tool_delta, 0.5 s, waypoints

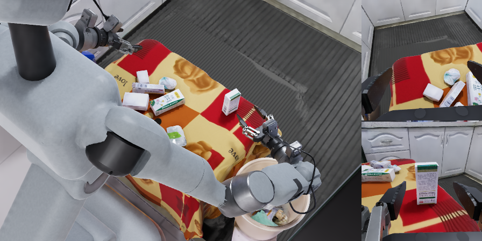R 229 1184 735, -49 12 86, 87 1 50, 72. L -164 1052 946, 58 63 52, 67 0 -74, 100. Camera 1810, 0 86 51, 100 0 0

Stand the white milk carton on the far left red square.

R500500500500500500501 L468629555496455510501
